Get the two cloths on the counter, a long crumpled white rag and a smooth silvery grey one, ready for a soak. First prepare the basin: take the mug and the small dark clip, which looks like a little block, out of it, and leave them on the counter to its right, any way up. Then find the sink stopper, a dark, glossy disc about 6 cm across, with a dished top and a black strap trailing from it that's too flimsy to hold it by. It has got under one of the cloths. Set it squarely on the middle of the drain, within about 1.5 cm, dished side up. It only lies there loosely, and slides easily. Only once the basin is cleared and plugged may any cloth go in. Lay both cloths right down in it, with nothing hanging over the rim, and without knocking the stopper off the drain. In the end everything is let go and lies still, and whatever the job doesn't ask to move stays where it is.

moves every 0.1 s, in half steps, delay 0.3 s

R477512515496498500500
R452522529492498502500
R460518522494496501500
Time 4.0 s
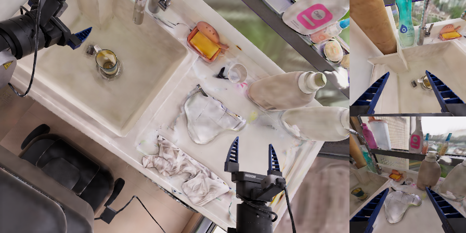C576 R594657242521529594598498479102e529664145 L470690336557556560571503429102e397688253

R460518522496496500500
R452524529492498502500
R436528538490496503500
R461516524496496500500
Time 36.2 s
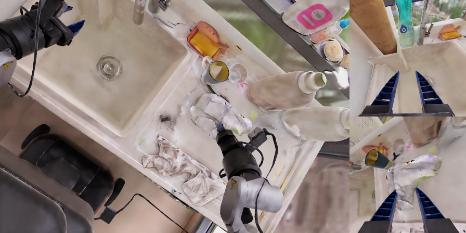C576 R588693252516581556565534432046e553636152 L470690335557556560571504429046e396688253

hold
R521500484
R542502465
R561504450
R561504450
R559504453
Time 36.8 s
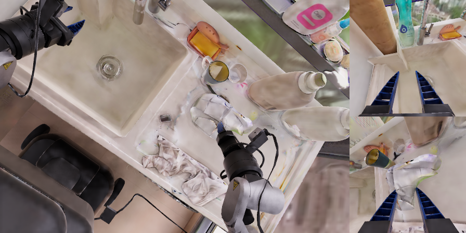C576 R591693249515581556566534433046e553636151 L470690335557556560571504429046e396688253

R559504453
R560504451
R557504450
R557516454
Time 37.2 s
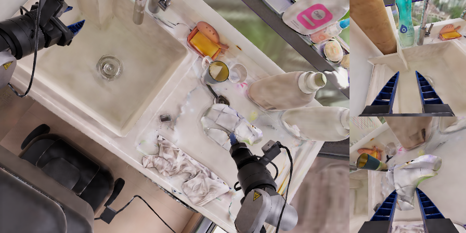C576 R602694240515581557566534433046e553635149 L470690335557556560571504429046e396688253

R557524459
R536520475
R526526485
R525536488
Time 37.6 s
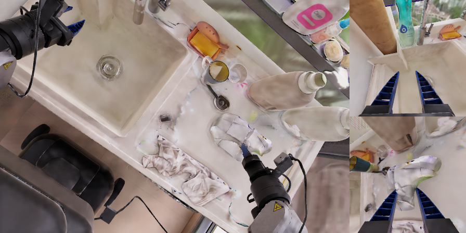C576 R613696231516581556566533433046e553635150 L470690335557556560571504429046e396688253

R525548488
R522550495
R518550499
R518548499
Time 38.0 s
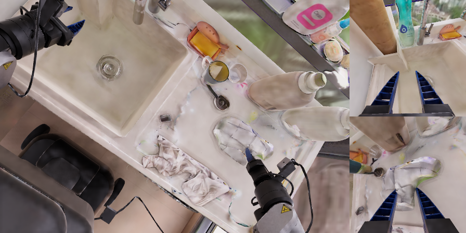C576 R619703228516581556566534433046e553639154 L470690335557556560571504429046e396688253

R510528501500500500540
R503510501500502500540
R501502502500500500540
R500502500498500501529
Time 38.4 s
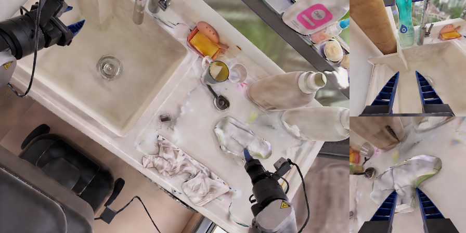C576 R622712227516581556565534432051e554642159 L470690335557556560571504429046e396688253

R500502500498500501515
R500502500500500500506
hold
hold
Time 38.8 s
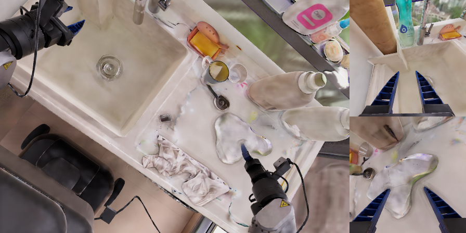C576 R622712228516581556565534432099e554642160 L470690335557556560571504429046e396688253

hold
hold
hold
R496470497
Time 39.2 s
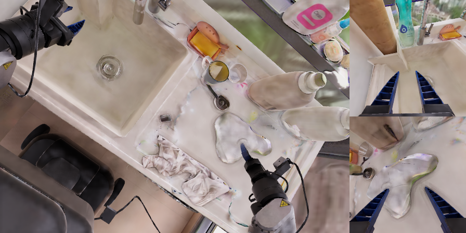C576 R622712228516581556565534432099e554642160 L470690335557556560571504429046e396688253

R493442495
R488418500500490496500
R482414505498482492500
R481438515496474489500
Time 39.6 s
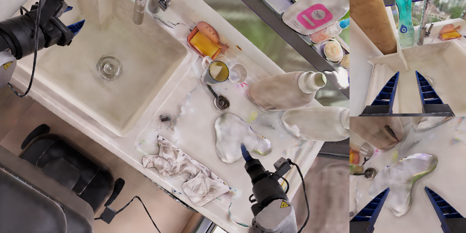C576 R621704227515581556566534433099e554639157 L470690335557556560571504429046e396688253

R479466521497468486500
R478480526498466488500
R479478528498466488500
R482476529497466486500
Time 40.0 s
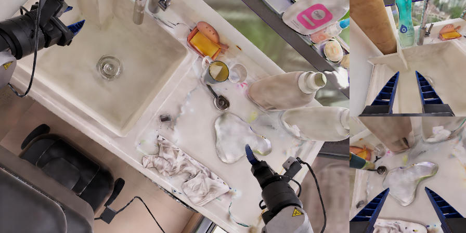C576 R617694230511581557580527446099e555635156 L470690335557556560571504429046e396688253

R481476527497466486500
R483480523499472489500
R487484518500478491500
R494492510500490496500e505484502
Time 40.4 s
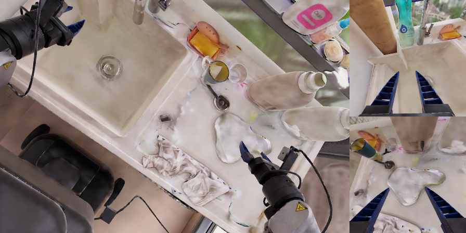C576 R613690235505582557593518467099e557633158 L470690335557556560571504429046e396688253

R497496504e503484498
R503498496
hold
hold
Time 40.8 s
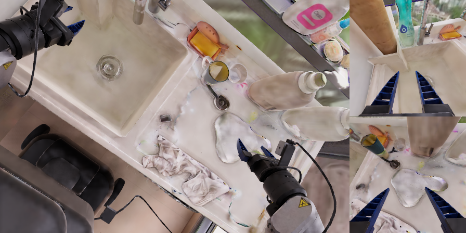C576 R611689237503582558595515473099e557632159 L470690335557556560571504429046e396688253

hold
R489512525500496496485
R477524549499492494485
R477522540500492496491
R480520541500492496500
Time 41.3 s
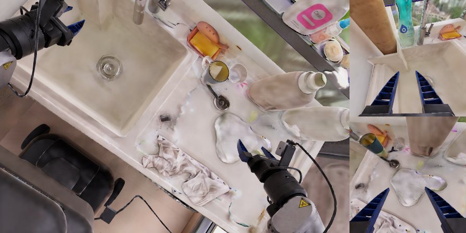C576 R611689238504582557595513474094e557632160 L470690335557556560571504429046e396688253

R478526551498492492500
R467532564501490493500
R478520542502494495500
R480520539500494496500
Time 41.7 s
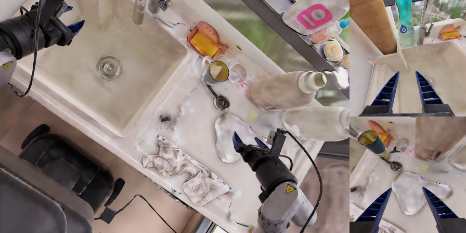C576 R606695249505582557598508480085e557635163 L470690335557556560571504429046e396688253

R480524546499492494500
R474524549500492496500
R480518539500494496500
R488512527
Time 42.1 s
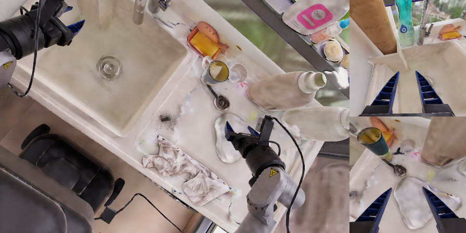C576 R603699256506582557599505483085e557638167 L470690335557556560571504429046e396688253

R488510523501496497500
R490510519
R489510518499496498500
R493508516
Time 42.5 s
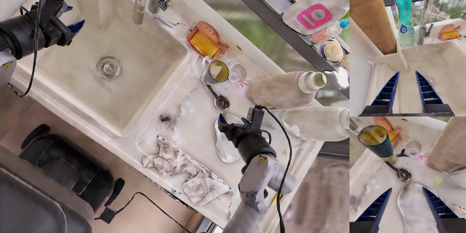C576 R600702262506582557599502486085e557641171 L470690335557556560571504429046e396688253

R494506515501498497500
R495508512
R493508513
R492508511499498498500
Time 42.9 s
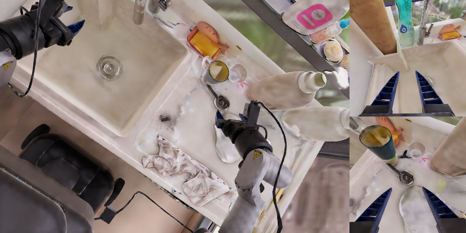C576 R599704266506582557599500488085e557642173 L470690335557556560571504429046e396688253

R497504506
R499502503
hold
hold
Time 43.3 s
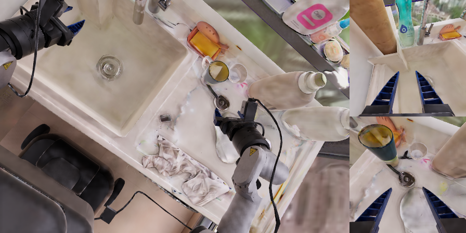C576 R598705267507582557599500489085e557643174 L470690335557556560571504429046e396688253

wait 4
R502518512
R503536526
R501544531
R502540533
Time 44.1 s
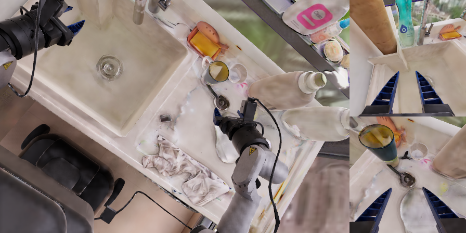C576 R598706268507582557599499489085e556644176 L470690335557556560571504429046e396688253

R503532526
R500526521
R503524517
R503524517
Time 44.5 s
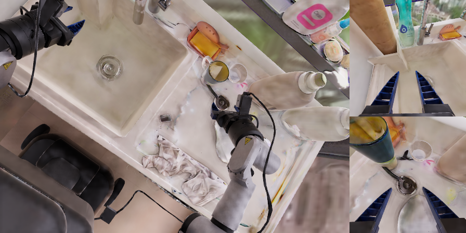C576 R598714274507582557599499490085e555647183 L470690335557556560571504429046e396688253

R501514511501500502460
R500504504501500502460
R500500500500500500469
R500498500500500500476
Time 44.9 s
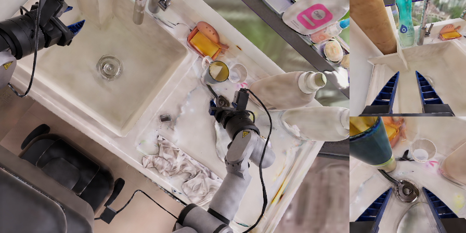C576 R599719277506582557599500490072e554648187 L470690335557556560571504429046e396688253

R500498500500500500476
R500500500500500500476
R493484488
R486468476
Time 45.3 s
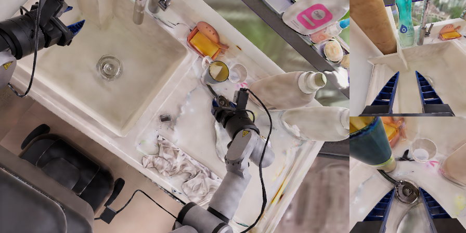C576 R599718277506582557599500490065e554647185 L470690335557556560571504429046e396688253

R477450467
R467440466
R471446473
R477460479
R487480489
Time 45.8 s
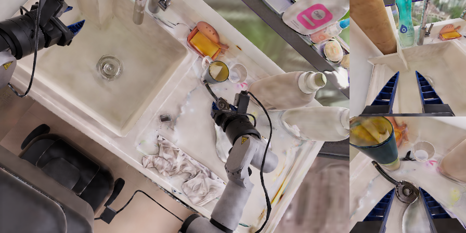C576 R594708272506582557599500489065e555645178 L470690335557556560571504429046e396688253

R495494496
hold
hold
hold
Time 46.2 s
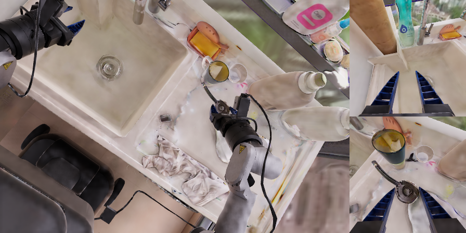C576 R591704270506582557599499490065e556643173 L470690335557556560571504429046e396688253

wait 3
R473498508501498502490
R444496520503494501490
R451498518502492499490
R449500519502492499490
R438498525503492501490
R424496529503488501490
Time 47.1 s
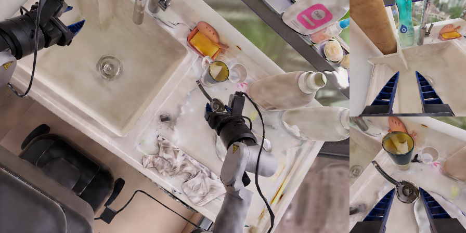C576 R584703272504581558600500493065e556644172 L470690335557556560571504429046e396688253

R449498519502492499490
R449498519503492501490
R438498523503492501490
R424498529503490501490
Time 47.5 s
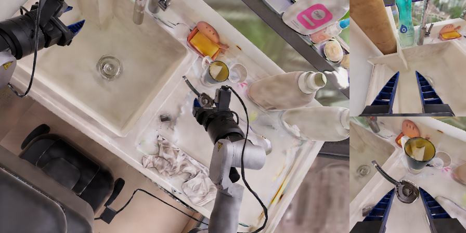C576 R572702277501580560600500498065e555646173 L470690335557556560571504429046e396688253

R445498521502492499490
R448496522502492499490
R438494525503490501490
R424494529503488501490
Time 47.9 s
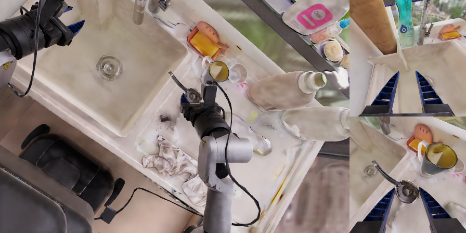C576 R560702281498580560600500503065e554648175 L470690335557556560571504429046e396688253

R448496522503492501490
R446500523503492501490e487522521
R439504527502492499490e483526528
R424502531503490501490
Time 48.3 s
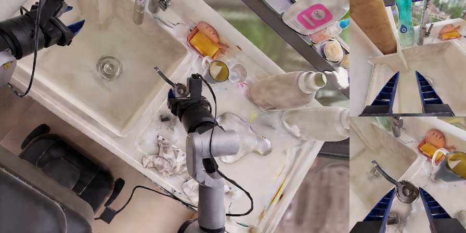C576 R550702285494579561600500508065e553651178 L470690335557556560571504429046e396688253

R446500523503492501490
R449510524503494501490
R444520527500494500490
R427524529500492500490
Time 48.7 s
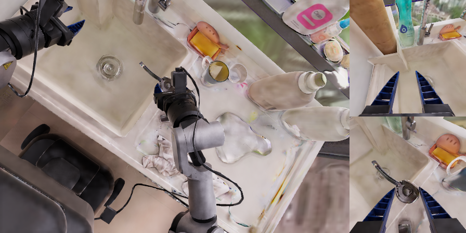C576 R538702290491578562599500514065e550655183 L470690335557556560571504429046e396688253

R451514523500494500490
R454522521500494500490
R453532526500496500490
R439542530498494501490
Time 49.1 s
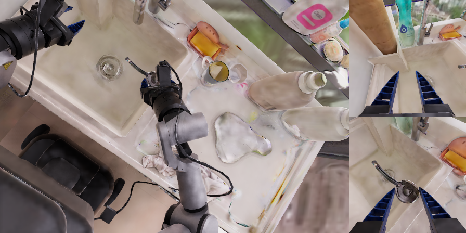C576 R527707295489578561598500517065e546659189 L470690335557556560571504429046e396688253

R457528522
R462532521
R460544527500496500490
R448554527
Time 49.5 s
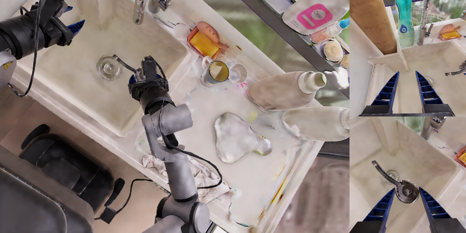C576 R518714299488579561598500520065e541663194 L470690335557556560571504429046e396688253

R465536520
R467538519497498499490
R464548525
R453556526497496499490
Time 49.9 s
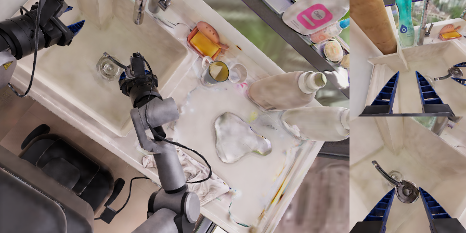C576 R511722303487579560598500521065e536666199 L470690335557556560571504429046e396688253

R467540519
R470538519497498499490
R464546525
R453556526498496501490
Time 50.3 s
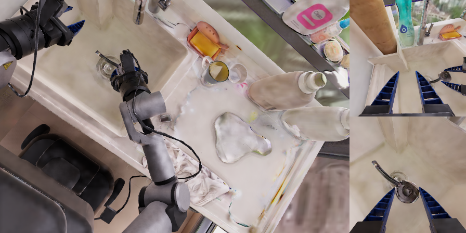C576 R504732307487580558597500523065e529669204 L470690335557556560571504429046e396688253

R469540518
R473540517497498499490
R465548524
R462548521497496499490
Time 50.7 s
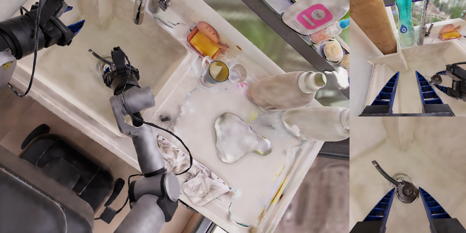C576 R498741312486581557597500524065e522670210 L470690335557556560571504429046e396688253

R477538513
R487530510
R491528505e496488521
R491526505e500486521
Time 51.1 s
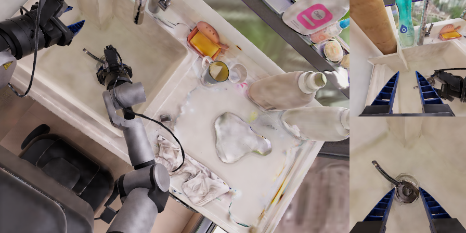C576 R492749315485582556597500525065e517670214 L470690335557556560571504429046e396688253

R502526503
R503528501
R497516502500498500514
R497504504499498498512
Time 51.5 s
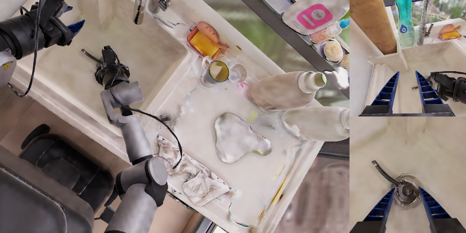C576 R491755315485582556597500525065e515669218 L470690335557556560571504429046e396688253

R498498505502500499510
hold
hold
hold
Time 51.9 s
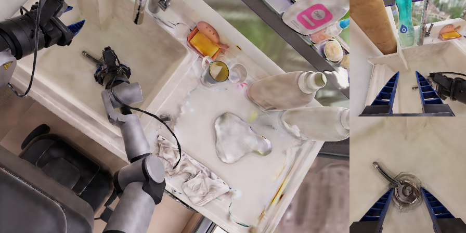C576 R491757316485582555597500525075e515669218 L470690335557556560571504429046e396688253

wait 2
R502468487
R506438474
R510410469
R509392467e568482466
R508400477e556478478
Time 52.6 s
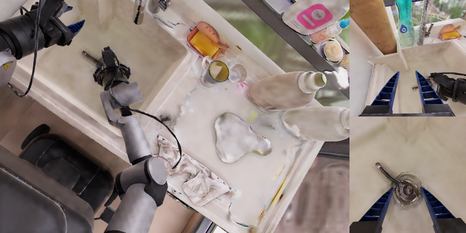C576 R491751313485582555597500525075e519669215 L470690335557556560571504429046e396688253

R508420482
R504458491
R504484500
hold
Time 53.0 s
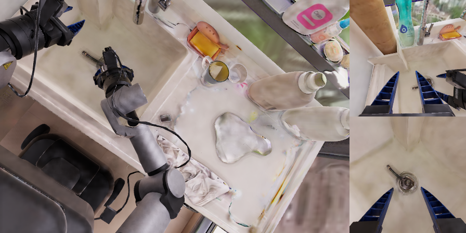C576 R493732307485582556597500525075e529666210 L470690335557556560571504429046e396688253

hold
R517476481496498497500
R531454465494496497500
R547432453493494495500
R554422445491492496500
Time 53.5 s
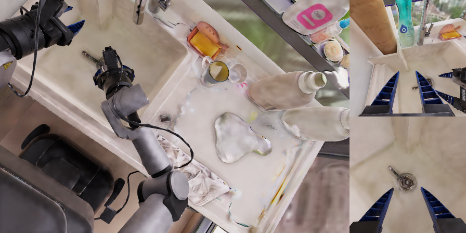C576 R494730305485583554597500526075e533664208 L470690335557556560571504429046e396688253

R559416442491490496500
R559416442492492493500
R561416441492492493500
R558418440491490496500e559416467
